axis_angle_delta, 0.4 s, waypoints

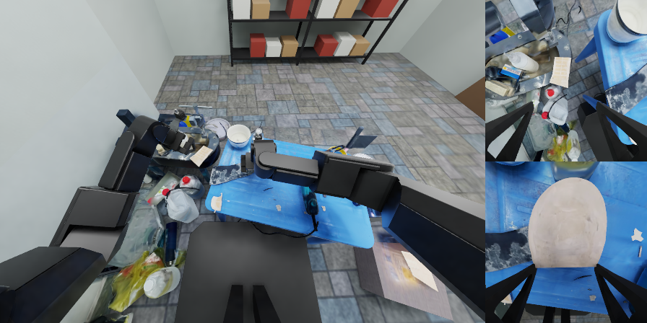R 476 -36 60, 11 -1 -99, 3 -100 1, 92. L 561 274 112, 34 -16 -93, -42 -91 0, 99. Base. Camera 218 25 568, 50 0 -87, 1 -100 0

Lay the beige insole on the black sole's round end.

right position: -2.4 3.5 -0.4; rotation: 0.02 0.03 1.00 16.4; gripper: 8.7
left position: 0.0 0.0 0.1; rotation: -0.90 0.31 -0.30 0.5
base: 0.0 0.0 0.1
